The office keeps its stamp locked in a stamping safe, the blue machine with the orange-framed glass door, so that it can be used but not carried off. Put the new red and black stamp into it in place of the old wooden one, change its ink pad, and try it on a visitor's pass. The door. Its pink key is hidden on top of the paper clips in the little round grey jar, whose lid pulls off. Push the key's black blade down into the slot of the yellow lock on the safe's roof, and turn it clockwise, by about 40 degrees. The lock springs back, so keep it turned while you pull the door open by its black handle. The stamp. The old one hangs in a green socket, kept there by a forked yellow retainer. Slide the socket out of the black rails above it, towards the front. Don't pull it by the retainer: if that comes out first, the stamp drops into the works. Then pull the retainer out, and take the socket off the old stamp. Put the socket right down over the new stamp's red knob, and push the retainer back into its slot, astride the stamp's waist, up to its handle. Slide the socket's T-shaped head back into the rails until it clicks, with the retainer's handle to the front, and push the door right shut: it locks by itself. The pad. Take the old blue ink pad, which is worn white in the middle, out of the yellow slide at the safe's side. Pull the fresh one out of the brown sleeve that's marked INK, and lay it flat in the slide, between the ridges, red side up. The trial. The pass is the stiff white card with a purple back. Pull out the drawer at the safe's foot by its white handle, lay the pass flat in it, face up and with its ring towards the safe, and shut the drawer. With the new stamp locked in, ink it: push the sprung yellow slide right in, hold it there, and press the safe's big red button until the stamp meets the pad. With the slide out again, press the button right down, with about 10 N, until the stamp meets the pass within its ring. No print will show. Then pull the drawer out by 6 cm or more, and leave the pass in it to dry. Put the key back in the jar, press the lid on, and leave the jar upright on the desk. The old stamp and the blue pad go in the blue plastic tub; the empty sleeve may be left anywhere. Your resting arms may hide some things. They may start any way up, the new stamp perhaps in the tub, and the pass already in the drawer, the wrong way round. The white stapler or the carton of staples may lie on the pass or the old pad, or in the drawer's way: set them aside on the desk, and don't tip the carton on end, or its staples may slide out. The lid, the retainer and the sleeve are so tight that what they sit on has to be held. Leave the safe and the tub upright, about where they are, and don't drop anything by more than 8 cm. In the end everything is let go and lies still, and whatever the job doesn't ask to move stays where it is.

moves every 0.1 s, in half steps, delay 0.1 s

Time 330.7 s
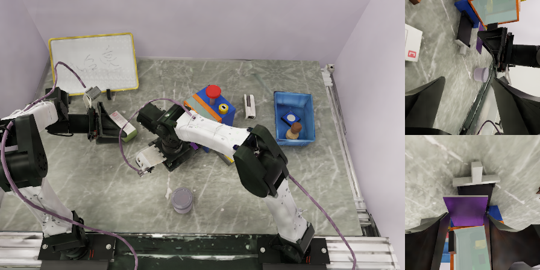C559 R491720368493599515435485574055 L449705373591534523539411477080

R475454529541506536490 L562462503464492476500
R472450528542506537490 L562460506463494474500
R473450527542506537490 L562460506464496473500
R473450527542506537490 L561458504464498473500
